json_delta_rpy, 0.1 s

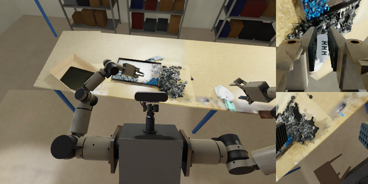R 280 -446 393, 58 7 -81, -62 -60 -50, 76. L 571 52 170, 28 -69 -66, 85 -13 50, 12. Camera -166 37 1035, 55 4 -83, 4 -100 -2

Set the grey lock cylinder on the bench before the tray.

{"right": {"position": {"x": 31.7, "y": 24.6, "z": -2.5}, "rotation": {"roll": 3.1, "pitch": 0.0, "yaw": -1.9}}, "left": {"grip": 0.09}}
